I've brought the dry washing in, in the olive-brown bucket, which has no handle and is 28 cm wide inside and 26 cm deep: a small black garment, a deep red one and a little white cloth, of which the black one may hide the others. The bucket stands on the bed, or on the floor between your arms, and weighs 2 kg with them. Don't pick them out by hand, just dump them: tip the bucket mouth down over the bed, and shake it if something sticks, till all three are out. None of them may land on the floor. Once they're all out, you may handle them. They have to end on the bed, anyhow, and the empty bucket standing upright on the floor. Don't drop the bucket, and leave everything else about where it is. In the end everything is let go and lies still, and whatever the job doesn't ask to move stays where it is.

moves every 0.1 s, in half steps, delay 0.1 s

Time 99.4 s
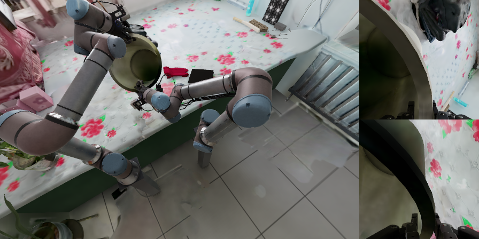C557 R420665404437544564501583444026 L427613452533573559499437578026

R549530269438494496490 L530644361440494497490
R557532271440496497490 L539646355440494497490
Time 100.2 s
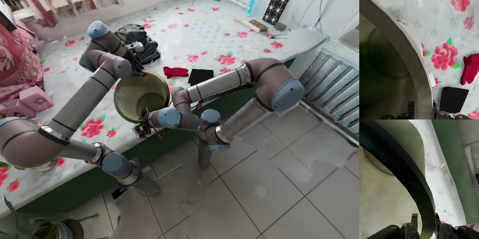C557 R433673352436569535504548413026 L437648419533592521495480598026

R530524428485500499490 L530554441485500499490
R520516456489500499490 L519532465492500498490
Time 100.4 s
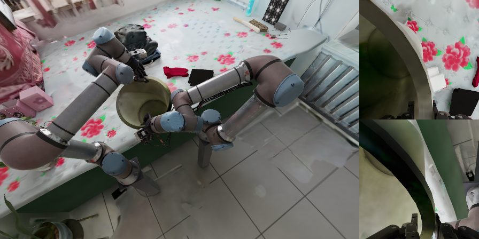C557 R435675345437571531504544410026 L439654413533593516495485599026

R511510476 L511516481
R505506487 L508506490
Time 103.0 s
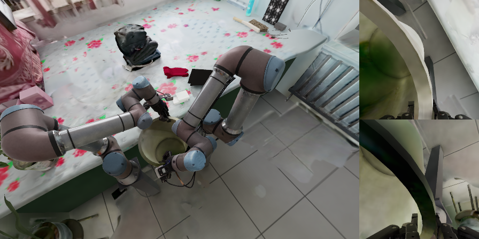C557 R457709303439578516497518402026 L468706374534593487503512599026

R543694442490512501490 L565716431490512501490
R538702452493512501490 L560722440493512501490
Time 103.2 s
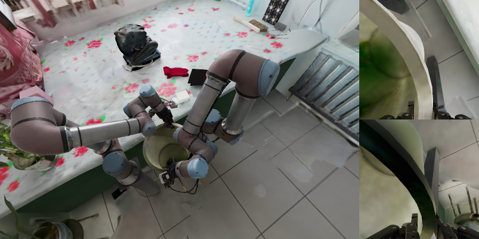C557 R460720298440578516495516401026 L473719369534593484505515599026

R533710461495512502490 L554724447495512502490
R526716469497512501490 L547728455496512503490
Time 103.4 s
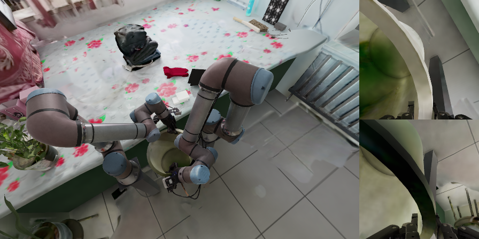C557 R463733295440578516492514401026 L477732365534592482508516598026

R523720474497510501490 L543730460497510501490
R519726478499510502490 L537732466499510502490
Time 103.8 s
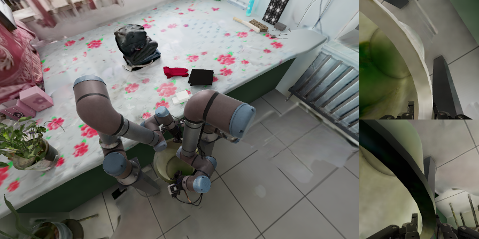C557 R466759291441579518488513402026 L483759361533592480513517598026

R508732486499508502490 L522736473499508502490
R507734488502508501490 L519738474499508502490
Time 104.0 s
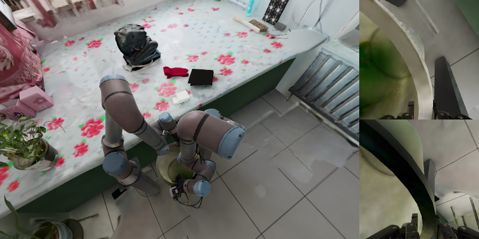C557 R466773290441579519486512402026 L485773359532592479514517597026

R505736487502506501490 L514740474500506500490
R503736486502506501490 L509740475
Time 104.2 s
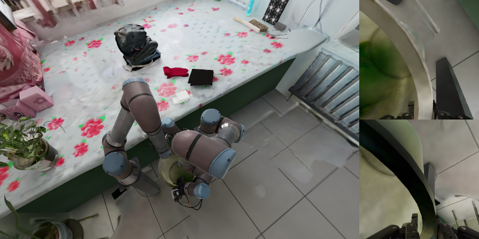C557 R467787289441579520484512402026 L487787358531592478516517597026

R500736487 L506740476500504500490
R499736486 L502740476
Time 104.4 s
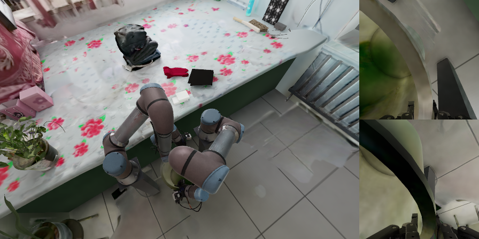C557 R467801287442579520483513402026 L488801356531592478517517597026

R499736486 L499742477
R499736486 L496742477
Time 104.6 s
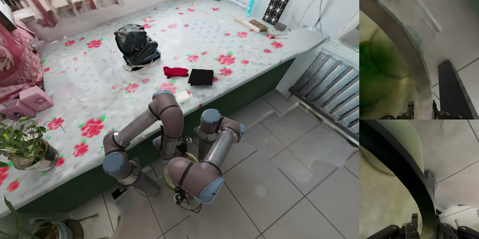C557 R467816286442579521482513402026 L488815355531592478518517597026

R499736486 L494742478
R498736487 L492740482
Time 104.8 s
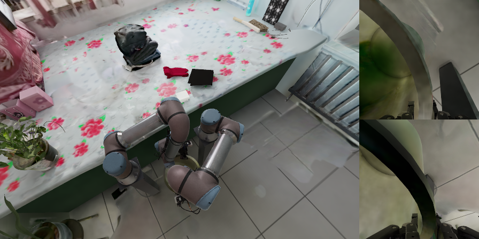C557 R467830285442579521482513403026 L489830354531592478518517597026

R498736487 L489738483503500504490
R499722490503500504490 L489722487
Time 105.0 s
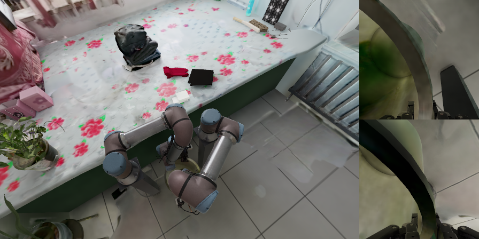C557 R467844284442579521482513403026 L489844352531592478518517597026

R499706493 L488708489
R500680496503498504490 L488680493503498504490
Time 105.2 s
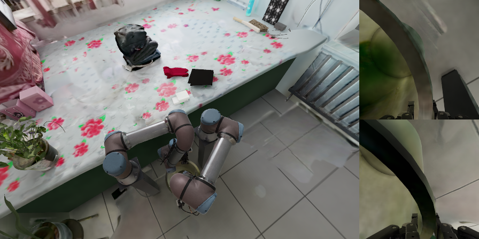C557 R467858283442578521482513403026 L489857352531593478518517597026

R501656498 L489658496
R500626500 L488628498
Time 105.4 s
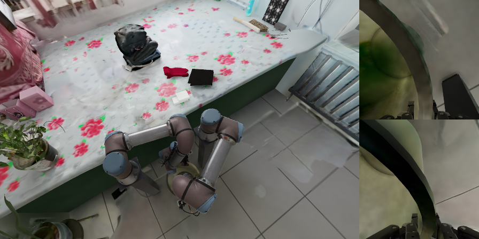C557 R467870282441578522482513403026 L488868351531593479518516597026

R500602500504498502490 L488606498501498503490
R502576501 L489580499
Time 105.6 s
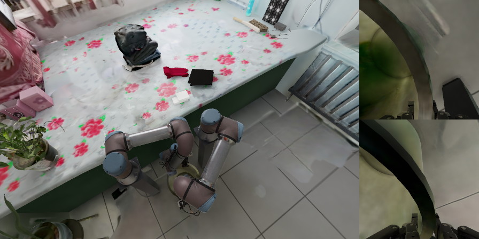C557 R467878282441578521482513403025 L488876351531593479518516597026

R501556503 L489562499
R501538503 L491544500
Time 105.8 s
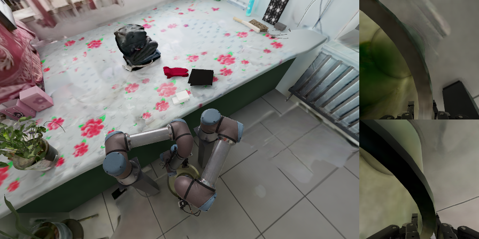C557 R467883282441577522482514403025 L488881351531593479517516597026

R499524502 L491532500
R498514504 L491522500
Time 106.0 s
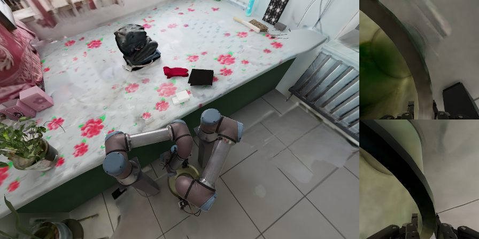C557 R467886282441577522483514403025 L488884351531593479517516597026

R498508504 L491514500
R498504504 L491510500
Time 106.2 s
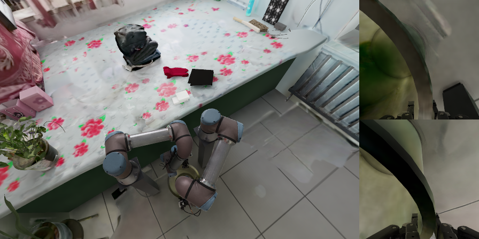C557 R467887282440577522483514403026 L488885351531593479517516597026

L489510499
L489508499
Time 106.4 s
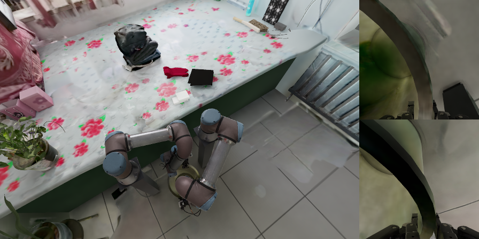C557 R467887282440577522483514403026 L488885351531593479517516597026

L489508499
L489508499
L489508499
L489508499
L489508499
L489508499
L489508499
L489508499
R499500502500498500538 L489508499501498503538
R499500502500498500538 L489508499501498503538
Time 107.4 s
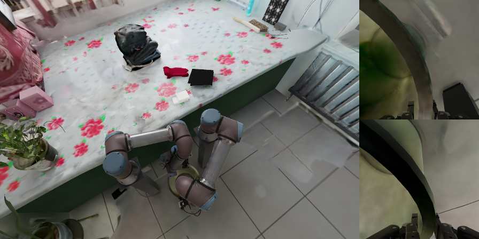C557 R467887282440577522483514403026 L488885351531593479517516597026

R499500502500498500538 L489508499501498503538
R499500502500500500538 L488508500501498503538
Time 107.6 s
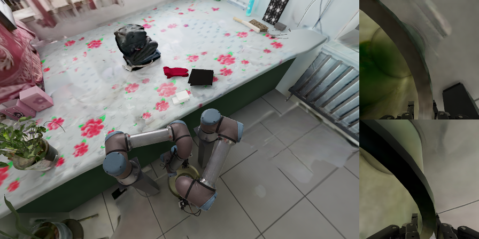C557 R467887282440577522483514402027 L488885351531593480517516597028

R498500504502500501533 L489508499501500503533
R498500504502500501519 L491506500501500503518
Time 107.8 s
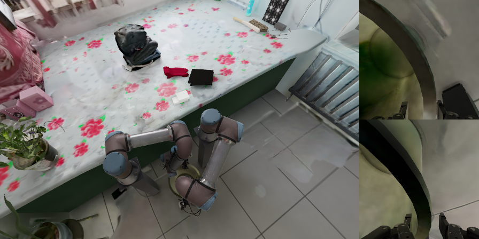C557 R467887282440577521483514402051 L488886351531593480516515597052

R498500504 L494504499
R498500504 L496502500
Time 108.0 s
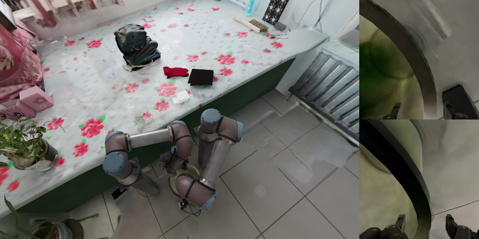C557 R467887282440577521483514402063 L487886351531593480516515598064

hold
hold
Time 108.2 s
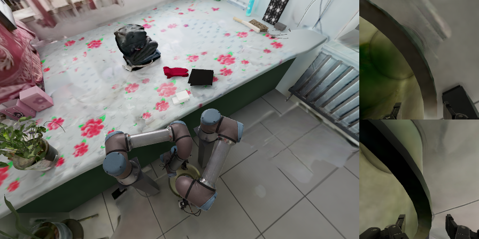C557 R467887282440577522483514402063 L487886351530593480516515598064

hold
hold
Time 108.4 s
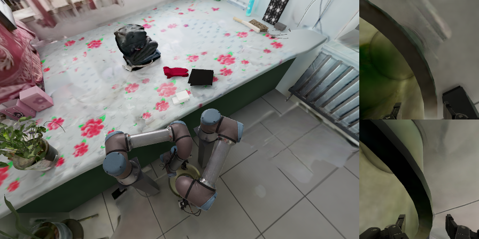C557 R467887282440577522483515403063 L486886351530593480516515597064

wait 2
R500484500 L503482499
R501466498 L503464499
R501424498 L504422500
R498384495 L506384501
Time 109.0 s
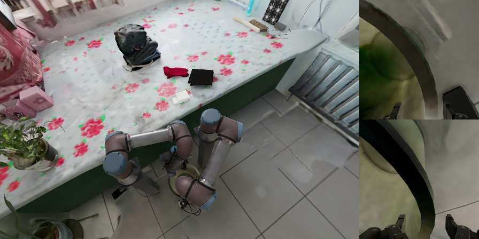C557 R467886283440577522483515403063 L486885351529594480516515597064

R500354496 L504354500
R500334496 L504336500
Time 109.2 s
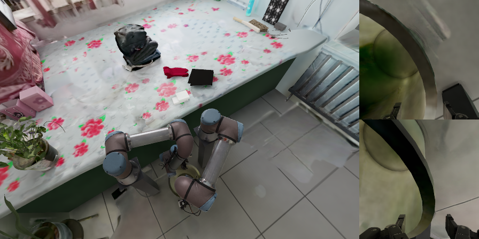C557 R467880283440577522483515403063 L486879351530593480516515597064

R499342497 L504344500
R499356497 L503358499
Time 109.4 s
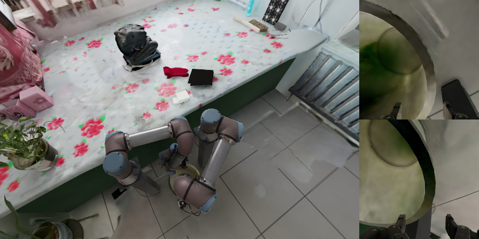C557 R467870283440577522483515403063 L487869351530593480516515597064

R499386497 L503386499
R499410497 L503412499
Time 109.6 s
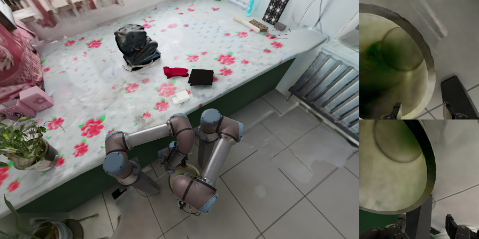C557 R467861283440577522483515403063 L487860351530593480516515597064

R499440497 L503442499
R499462497 L503464499
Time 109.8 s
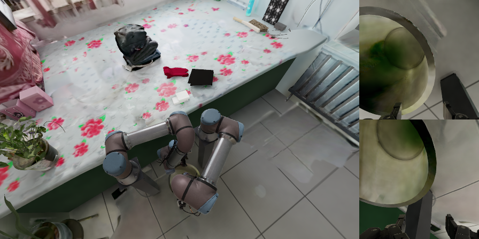C557 R467856283440577522483515403063 L487855351530593480516515597064

R499478497 L503480499
R500488496 L504488502
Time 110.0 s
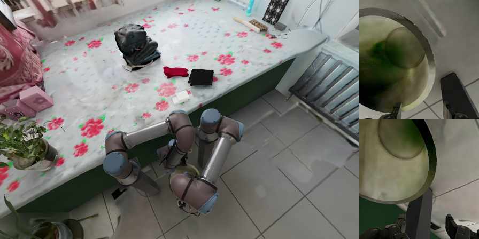C557 R467853283440577522483515403063 L487852351530593480516515597064

R500494496 L504494502
hold
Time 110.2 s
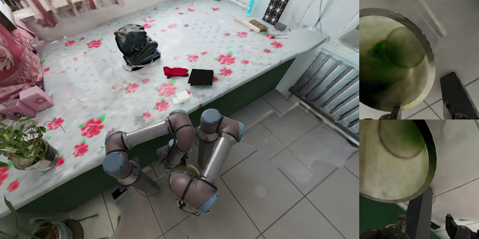C557 R467852283440577522483515403063 L487851351530593480516515597064

hold
hold
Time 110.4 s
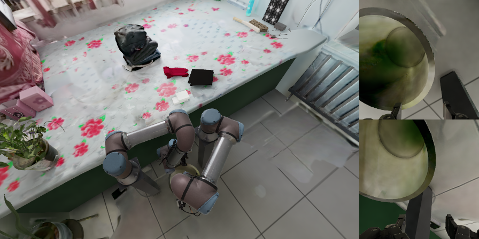C557 R467852282440577522483515402063 L487851351530593480516515597064

L500504500
L500504500
L498504499
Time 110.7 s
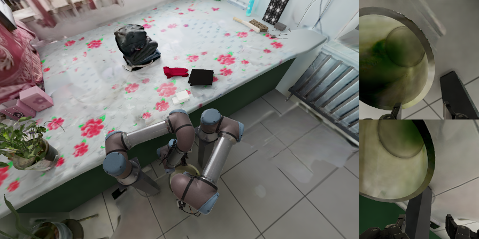C557 R467852282440577522483514402063 L487851351530593480516515598064

R501504503 L496504498
R502502505 L496504498
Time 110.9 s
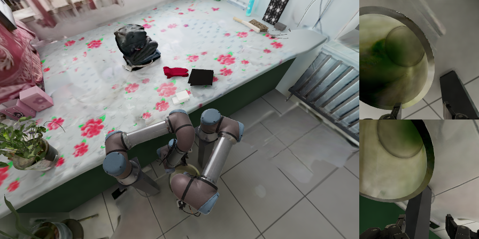C557 R467852282440577522483514402063 L488851351530593480516515598064

R501502503 L496502498
hold
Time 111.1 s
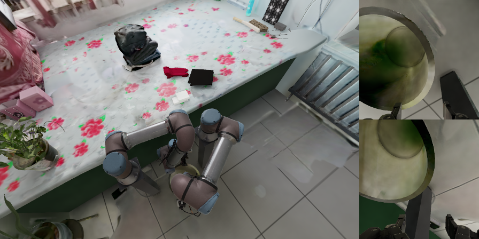C557 R467852282440577522483514402063 L487851351530593480516515597064

hold
hold
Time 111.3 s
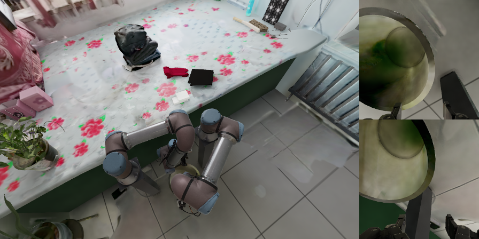C557 R467852282440577522483514402063 L487851351530593480516515597064

hold
hold
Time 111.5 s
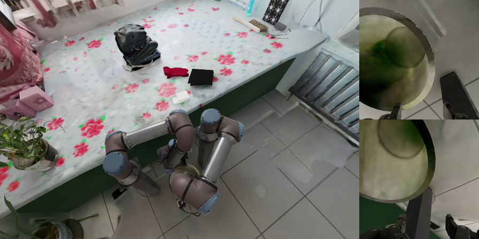C557 R467852282440577522483514402063 L487851351530593480516515597064

hold
hold
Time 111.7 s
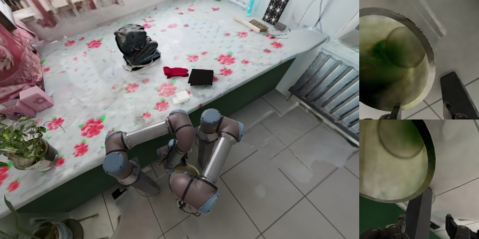C557 R467852282440577522483515402063 L487851351530593480516515597064

hold
hold
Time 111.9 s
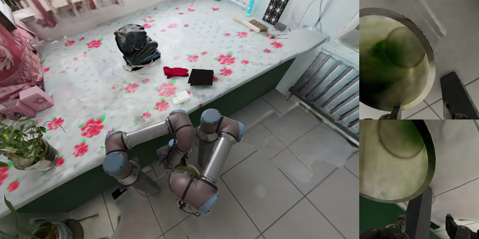C557 R467852282440577522483515402063 L487851351530593480516515597064

hold
hold
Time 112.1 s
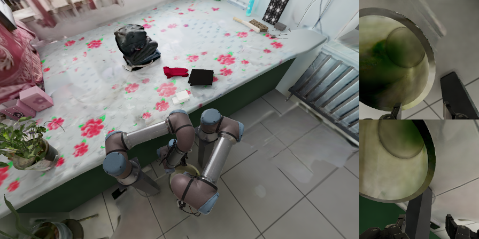C557 R467852282440577522483515402063 L487851351530593480516515597064

hold
hold
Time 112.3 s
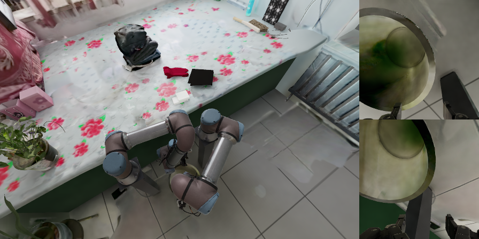C557 R467852282440577522483515402063 L487851351530593480516515597064

done
